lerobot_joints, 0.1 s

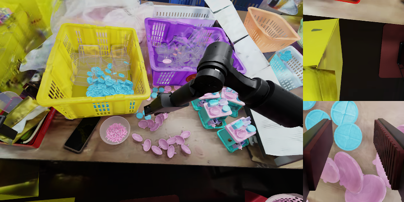R joints -40 82 55 -80 34 82 57, 500 16 41, 30 24 -92, 14 -97 -21, 37. L joints 51 72 -96 -113 -49 142 -50, 366 465 179, -2 -2 -100, 0 -100 2, 86. Camera 211 83 576, 55 -11 -83, -8 -99 8
{"right_j1.pos": -40.1, "right_j2.pos": 82.3, "right_j3.pos": 55.4, "right_j4.pos": -79.8, "right_j5.pos": 34.0, "right_j6.pos": 82.0, "right_j7.pos": 56.7, "right_grip.pos": 44, "left_j1.pos": 51.1, "left_j2.pos": 72.0, "left_j3.pos": -96.3, "left_j4.pos": -113.2, "left_j5.pos": -48.8, "left_j6.pos": 142.3, "left_j7.pos": -49.7, "left_grip.pos": 100}

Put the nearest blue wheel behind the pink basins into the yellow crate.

{"right_j1.pos": -37.7, "right_j2.pos": 85.4, "right_j3.pos": 54.7, "right_j4.pos": -73.4, "right_j5.pos": 32.3, "right_j6.pos": 81.9, "right_j7.pos": 55.3, "right_grip.pos": 42, "left_j1.pos": 51.1, "left_j2.pos": 72.0, "left_j3.pos": -96.3, "left_j4.pos": -113.2, "left_j5.pos": -48.8, "left_j6.pos": 142.3, "left_j7.pos": -49.7, "left_grip.pos": 100}
